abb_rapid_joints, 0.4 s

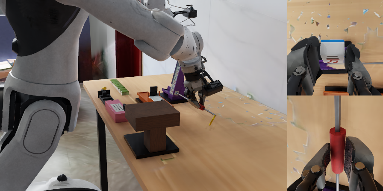R joints -24 -71 10 -70 124 34 -69, 499 -100 49, 25 -6 -97, -97 -3 -25, 18. L joints -42 -84 57 -100 -84 38 15, 542 108 252, 69 7 -72, -2 -99 -12, 32. Camera -75 -1043 442, 33 89 -31, 94 -34 0
T_ROB_R: MoveAbsJ [-24.1,-70.7,9.6,-69.6,124.0,34.0,-68.8], vmax, fine, tool0;
T_ROB_R: g_MoveTo 18.4;
T_ROB_L: MoveAbsJ [-41.8,-84.0,56.6,-99.6,-84.1,37.8,14.5], vmax, fine, tool0;
T_ROB_L: g_MoveTo 31.7;

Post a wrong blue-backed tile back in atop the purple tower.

T_ROB_R: g_MoveTo 4.7;
T_ROB_L: MoveAbsJ [-40.7,-85.3,57.4,-98.8,-85.1,36.8,15.3], vmax, fine, tool0;
T_ROB_L: g_MoveTo 0.0;
